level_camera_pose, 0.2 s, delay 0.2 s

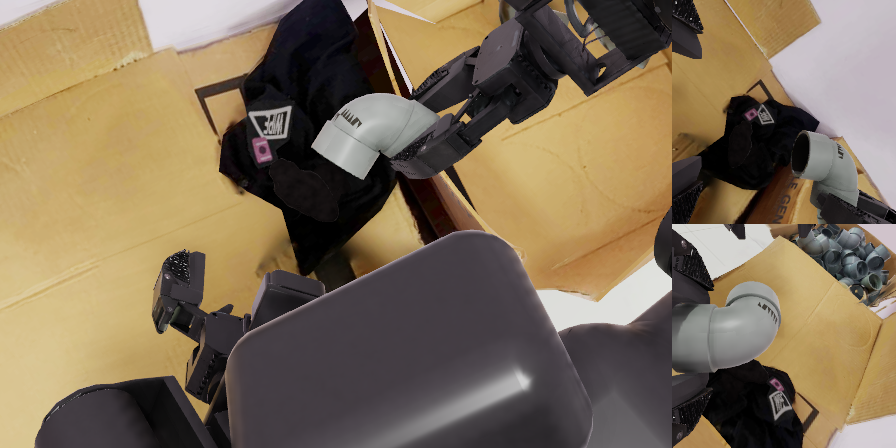R 64 962 342, -69 69 -23, 22 50 84, 58. L -79 953 220, -3 64 77, 93 30 -22, 82. Camera 1149, 0 97 26, 100 0 0
R516741335431569477522550584058 L480738305497564577593530478082

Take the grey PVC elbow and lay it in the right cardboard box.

R531739341432572487542553574042 L480738304497564576593530478082
